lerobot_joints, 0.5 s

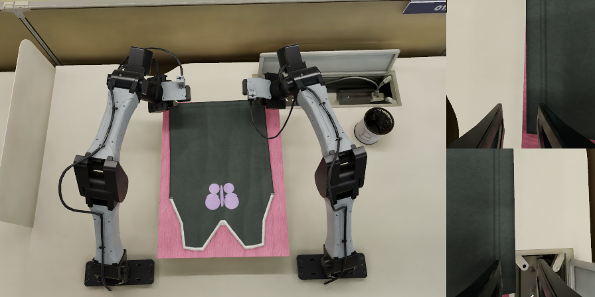R joints 14 132 124 -60 -26 -76, 498 -113 135, 22 50 -84, 96 2 27, 31. L joints -11 132 124 -64 26 76, 497 140 138, 21 -48 -85, -97 -4 -22, 31. Camera 9 8 1126, 31 -1 -95, -3 -100 0
{"right_j1.pos": 13.8, "right_j2.pos": 132.0, "right_j3.pos": 124.1, "right_j4.pos": -60.3, "right_j5.pos": -25.5, "right_j6.pos": -76.5, "right_grip.pos": 31, "left_j1.pos": -11.1, "left_j2.pos": 131.5, "left_j3.pos": 124.4, "left_j4.pos": -63.6, "left_j5.pos": 25.7, "left_j6.pos": 75.7, "left_grip.pos": 31}

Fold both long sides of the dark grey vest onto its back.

{"right_j1.pos": 14.5, "right_j2.pos": 132.8, "right_j3.pos": 123.5, "right_j4.pos": -59.2, "right_j5.pos": -24.8, "right_j6.pos": -75.5, "right_grip.pos": 30, "left_j1.pos": -11.9, "left_j2.pos": 132.2, "left_j3.pos": 123.3, "left_j4.pos": -62.3, "left_j5.pos": 25.5, "left_j6.pos": 74.9, "left_grip.pos": 31}
